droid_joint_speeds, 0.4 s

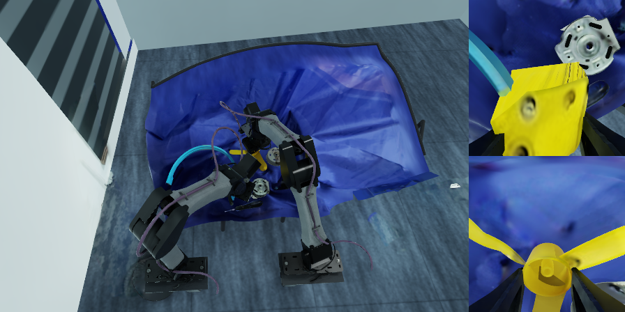R joints 18 136 110 -56 -2 -11, 462 -72 36, 12 7 -99, 49 -87 0, 40. L joints -45 93 59 -37 -5 -15, 257 -4 92, 29 -16 -95, -48 -88 0, 47. Camera -129 33 992, 51 -2 -86, -5 -100 -1

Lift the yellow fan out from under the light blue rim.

[0.00, -0.05, 0.16, -0.21, 0.00, 0.00, 0.60, 0.00, 0.00, 0.00, 0.00, 0.00, 0.00, 0.53]
